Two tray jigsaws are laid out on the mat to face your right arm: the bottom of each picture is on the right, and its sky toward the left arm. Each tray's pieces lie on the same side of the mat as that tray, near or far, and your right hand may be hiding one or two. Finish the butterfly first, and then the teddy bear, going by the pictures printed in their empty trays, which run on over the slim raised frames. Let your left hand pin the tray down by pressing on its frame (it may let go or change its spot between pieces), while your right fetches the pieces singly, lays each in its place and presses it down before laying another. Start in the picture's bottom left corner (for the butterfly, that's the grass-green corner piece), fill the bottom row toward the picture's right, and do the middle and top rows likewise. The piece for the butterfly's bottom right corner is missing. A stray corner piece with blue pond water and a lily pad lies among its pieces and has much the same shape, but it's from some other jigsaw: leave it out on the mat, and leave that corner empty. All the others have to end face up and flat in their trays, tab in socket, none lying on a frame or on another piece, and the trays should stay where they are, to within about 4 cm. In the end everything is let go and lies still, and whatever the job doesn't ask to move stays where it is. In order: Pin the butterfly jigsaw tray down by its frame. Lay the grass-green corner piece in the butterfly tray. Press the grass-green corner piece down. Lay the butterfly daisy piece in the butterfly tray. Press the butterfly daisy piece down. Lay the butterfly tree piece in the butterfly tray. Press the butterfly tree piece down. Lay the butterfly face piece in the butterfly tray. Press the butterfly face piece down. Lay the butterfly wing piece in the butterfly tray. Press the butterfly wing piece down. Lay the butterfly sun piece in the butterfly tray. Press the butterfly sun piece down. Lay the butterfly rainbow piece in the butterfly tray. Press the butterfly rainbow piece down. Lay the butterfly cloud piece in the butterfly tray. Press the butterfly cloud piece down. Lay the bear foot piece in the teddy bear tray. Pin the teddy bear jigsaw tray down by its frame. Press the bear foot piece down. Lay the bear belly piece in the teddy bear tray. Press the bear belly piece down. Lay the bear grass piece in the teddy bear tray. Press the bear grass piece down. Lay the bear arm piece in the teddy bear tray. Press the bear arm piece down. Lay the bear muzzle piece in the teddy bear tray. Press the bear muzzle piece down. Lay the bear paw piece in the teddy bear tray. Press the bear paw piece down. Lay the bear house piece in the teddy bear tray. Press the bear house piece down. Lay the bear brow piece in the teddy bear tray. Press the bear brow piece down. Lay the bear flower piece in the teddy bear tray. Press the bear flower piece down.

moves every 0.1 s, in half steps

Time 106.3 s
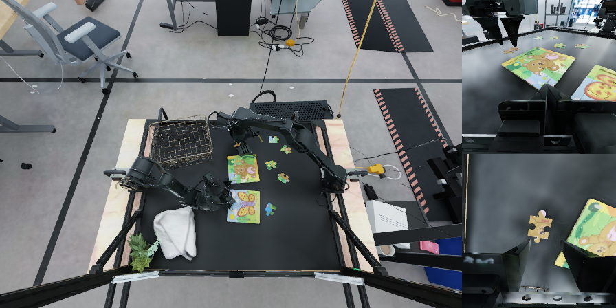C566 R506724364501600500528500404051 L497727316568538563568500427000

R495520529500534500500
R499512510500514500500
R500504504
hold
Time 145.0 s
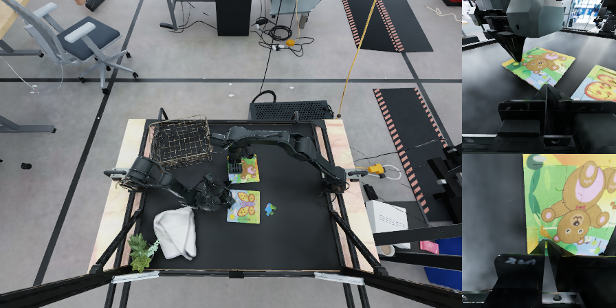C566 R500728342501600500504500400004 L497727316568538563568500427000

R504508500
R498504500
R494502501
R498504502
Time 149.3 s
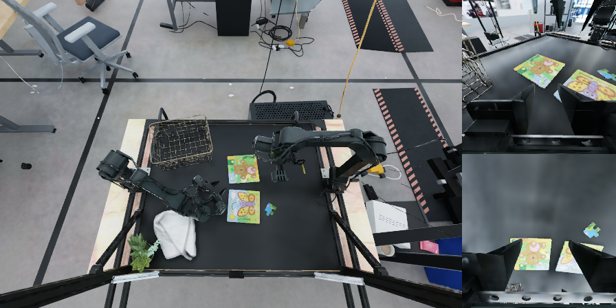C566 R543702325500600500504500400079 L487713308568539562568500427039

done
